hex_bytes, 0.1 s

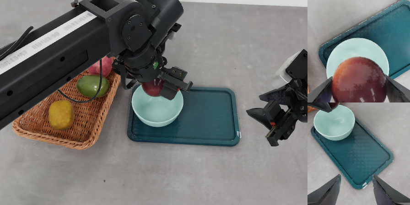R 194 433 268, -48 75 45, 69 1 72, 40. L 4 472 348, 20 94 28, 85 -2 -53, 61. Camera 608, 0 84 54, 100 0 0

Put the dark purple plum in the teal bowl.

8008008008008008008E17E57FB8377F37FA848C5C
